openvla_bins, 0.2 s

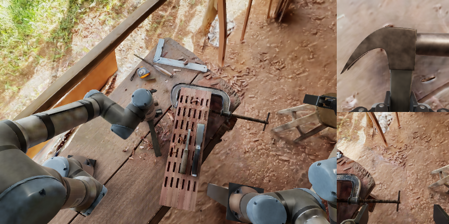R 480 -36 636, 8 -18 98, 98 18 -5, 87. L -94 37 1013, 0 28 96, 96 -25 7, 28. Camera 1013, 0 -28 -96

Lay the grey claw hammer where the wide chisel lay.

128 128 128 128 128 128 255 128 128 129 128 128 128 0
